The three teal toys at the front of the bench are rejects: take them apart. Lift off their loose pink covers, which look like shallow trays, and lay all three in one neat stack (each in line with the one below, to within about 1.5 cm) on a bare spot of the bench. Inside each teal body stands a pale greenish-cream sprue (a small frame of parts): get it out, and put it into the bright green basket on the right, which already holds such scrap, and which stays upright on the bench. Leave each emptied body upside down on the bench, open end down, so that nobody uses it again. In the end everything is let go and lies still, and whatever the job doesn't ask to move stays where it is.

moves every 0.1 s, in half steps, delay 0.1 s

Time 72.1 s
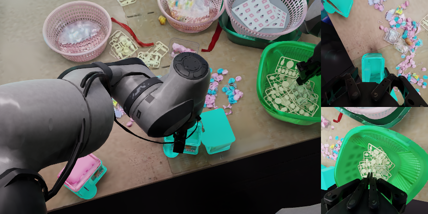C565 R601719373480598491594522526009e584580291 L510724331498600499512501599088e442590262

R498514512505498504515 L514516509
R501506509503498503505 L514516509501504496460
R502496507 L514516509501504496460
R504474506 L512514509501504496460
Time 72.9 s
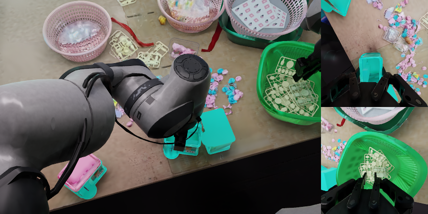C565 R600716376478597494593522528028e583579289 L510725332499600500513500599072e442591262

R469406475496508511500 L472476494
R453422465495516519500 L463462490
R438436460493520525500 L456450486
R430454452491524531500 L459434485
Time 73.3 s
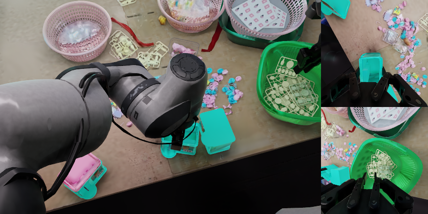C565 R595705374472596495592528526028e582576282 L508724332499600500514500599072e441589261

R425464448490526533500 L465426480
R423470448489526534540 L469426480497506486490
R421470449487524534540 L472430479496514477490
R421470449487524534540 L470442482496520466490
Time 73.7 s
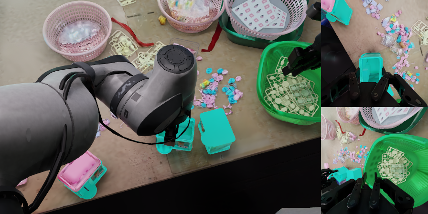C565 R584701369456590496588544515035e581574278 L505716332503600501516499599072e438585256

R420468451487524534540 L471452487500524461490
R422466451487522534539 L474460490503524458490
R422466451485522535530 L478462490504526456490
R421466453485522535521 L482462491506526455490
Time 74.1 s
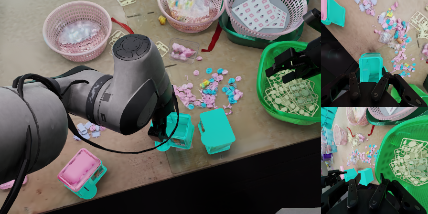C565 R573699364440580498580560503072e581573275 L501710333523597498527496596072e432581251

R421466453483522534512 L485462494508526456490
R421466453482520536500 L486464497511524455490
R420464453482520536500 L487464500512524456490
R421464455480518535500 L489464500515524454490
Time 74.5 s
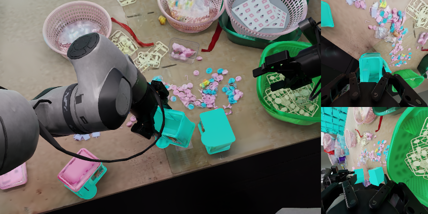C565 R561697359427568500568573492088e580573273 L498706333544590496537486592072e426580249

R421464455480518535500 L493464502513524454490
R421462455480516535500 L497464501512524451490
R420462457478516537500 L501462503513524449490
R420462457478514537500 L504460506514522445490
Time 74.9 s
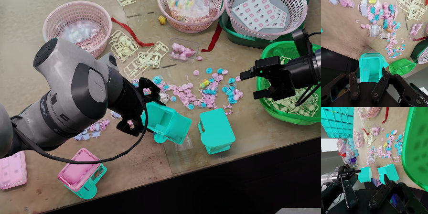C565 R551695354417556501555582483088e580573272 L495703334558581498542472586072e420580248

R420462457478514537500 L507456509515522444490
R419464459478512537500 L508452512515520442490
R417466458476510536500 L511446517518520441490
R417466460475508538500 L511440523519518437490
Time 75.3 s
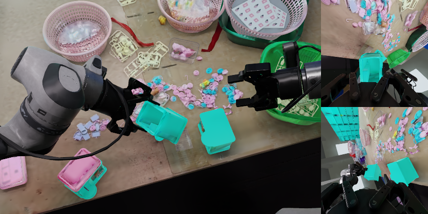C565 R539691349408540504537589473088e580573272 L492702335573568496544457579072e409583251

R418468463475508538500 L510436525522516436490
R416472466474506540500 L508434529522514436490
R418474469474506540500 L508432529523512434490
R416476473475504538500 L505428532525510434490
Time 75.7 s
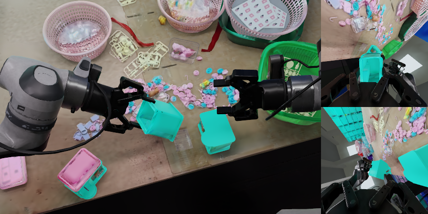C565 R526688343402521506517591462088e579573275 L490699336588548494538438569072e395593255

R415478477478502537500 L503428533525508434490
R417480482482500530500 L498428533526506437490
R424482486487498523500 L494432532524504441490
R438484489491498518500 L495436530520502448490
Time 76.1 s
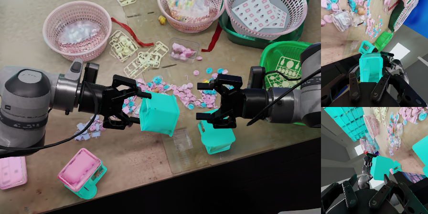C565 R514686340400506507502588453088e578575281 L489695338596526493525424559072e383604258

R447482493495498513500 L493438529517502455490
R456482496496498509500 L492440527514500463490
R463482497497498507500 L488440526512500468490
R467484496 L488442521510500474490
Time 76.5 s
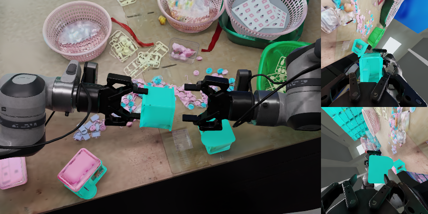C565 R507686339400502507498587451088e576576284 L489693340599511494512417554072e377613261

R474486496 L487446518509500476490
R475488497 L490450515507502481490
R475490497 L491454512506502483490
R473490498 L492456510506502485490
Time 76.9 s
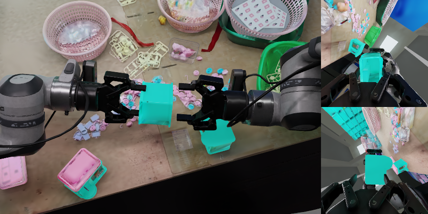C565 R503685339400501507497587451088e575576284 L488691342600505494508415552072e375616261

R475492497 L492458510505502487490
R480494497 L493460508504502489490
R486496497 L493466508504500491490
R492496499 L495476507503498493490
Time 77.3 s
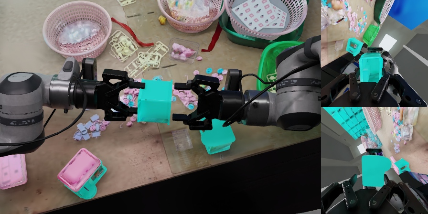C565 R501684339400500507496587450088e574576284 L488688342600502493505414551072e375616261

R494496500 L499484504
R494496500 L502490501
R494496500 L503494499
R494496500 L503496499
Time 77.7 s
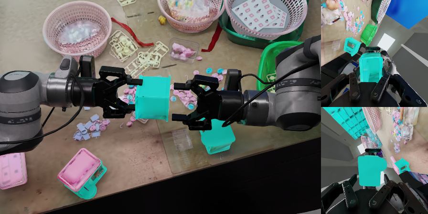C565 R501684339400500507496587450088e574576284 L487686343600500494503413550072e374616261

R496496500
R497496501
R499496502 L501502496
R501496503 L501504496
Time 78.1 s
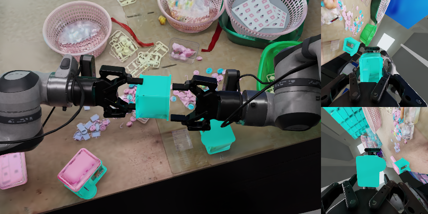C565 R500684338400500506497587450088e574576284 L487685343600499494502413550072e374617261

R501498503 L501504496
R501498503 L501502498
R501498503
R501498503
hold
